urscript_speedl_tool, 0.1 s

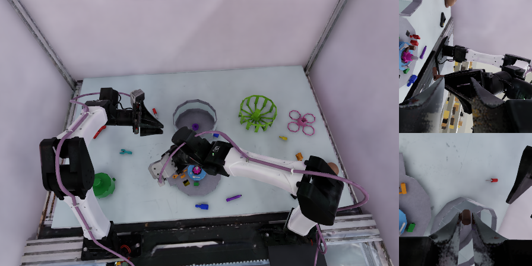R -100 757 363, -68 66 30, -40 -69 60, 10. L -150 729 435, 97 21 8, 21 -98 4, 29. Camera 923, -1 87 49, 100 1 0

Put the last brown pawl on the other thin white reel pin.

speedl(in_tool([-0.019, -0.049, 0.005, 0.53, -0.17, 0.44]), a=5) # right
rq_move(255) # right
speedl(in_tool([0.000, 0.000, 0.000, 0.00, 0.00, 0.00]), a=5) # left
rq_move(164) # left
